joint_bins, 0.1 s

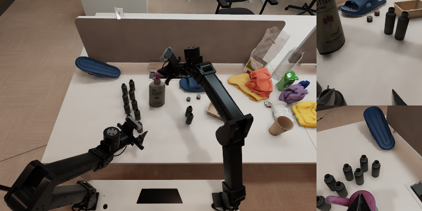R joints 20 125 131 -38 -40 -25, 513 3 277, 37 82 -43, 91 -41 0, 0. L joints -29 72 20 33 12 7, 293 85 115, 67 -66 -34, -70 -71 1, 54. Camera -85 21 863, 57 -2 -82, 0 -100 2

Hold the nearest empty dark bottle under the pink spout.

128 128 128 128 128 128 0 134 124 126 126 135 130 157
